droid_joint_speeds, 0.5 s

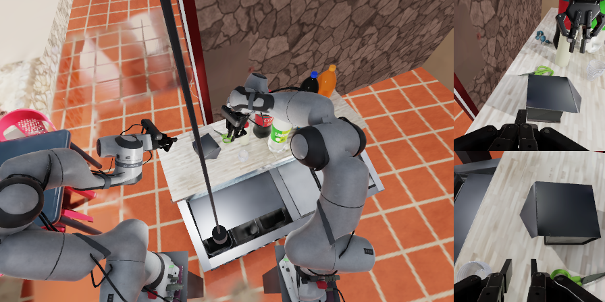R joints -8 37 28 -96 10 120 -115, 588 -44 134, -26 37 -89, 82 57 0, 26. L joints -93 -40 96 -144 -49 169 114, 557 232 184, 46 -66 -60, -82 -57 1, 0. Camera -99 -12 1135, 52 -1 -85, -5 -100 -2

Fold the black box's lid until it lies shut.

[0.00, 0.00, 0.00, 0.01, 0.00, 0.00, 0.00, 0.71, 0.00, 0.00, 0.00, 0.00, 0.00, 0.00, 0.00, 0.99]
